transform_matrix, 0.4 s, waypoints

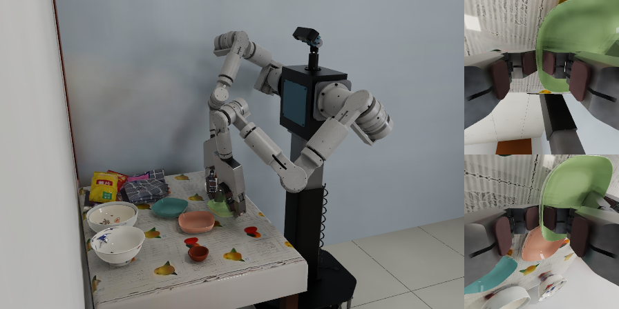R 480 97 60, 15 52 -84, -24 84 48, 15. L 440 214 55, -21 -19 -96, 18 -97 16, 16. Camera 993 1673 881, -32 -88 -34, -94 35 0
right matrix: -0.958 -0.244 0.153 0.480 -0.131 0.842 0.523 0.097 -0.257 0.481 -0.838 0.060; gripper: 0.015
left matrix: 0.961 0.182 -0.210 0.440 0.141 -0.971 -0.195 0.214 -0.239 0.157 -0.958 0.055; gripper: 0.016

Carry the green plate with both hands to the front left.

right matrix: -0.962 -0.229 0.150 0.458 -0.117 0.840 0.531 0.110 -0.248 0.493 -0.834 0.048
left matrix: 0.963 0.164 -0.213 0.422 0.128 -0.977 -0.171 0.226 -0.236 0.138 -0.962 0.042
